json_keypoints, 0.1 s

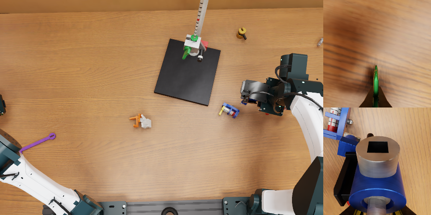R 331 -292 112, 29 0 -96, 92 -26 28, 28. L 354 598 14, 25 6 -97, 27 -96 1, 4. Camera 34 43 928, 32 -1 -95, -3 -100 0
{"right": {"points": [295.3, -292.6, 226.7, 308.5, -286.0, 105.3, 352.6, -298.5, 118.8]}, "left": {"points": [323.6, 590.0, 130.3, 356.9, 586.4, 14.5, 350.5, 609.1, 14.3]}}

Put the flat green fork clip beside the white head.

{"right": {"points": [295.4, -292.7, 226.7, 321.3, -289.7, 109.1, 339.8, -294.9, 114.8]}, "left": {"points": [324.6, 593.0, 139.1, 357.5, 592.1, 23.2, 352.0, 611.3, 23.3]}}
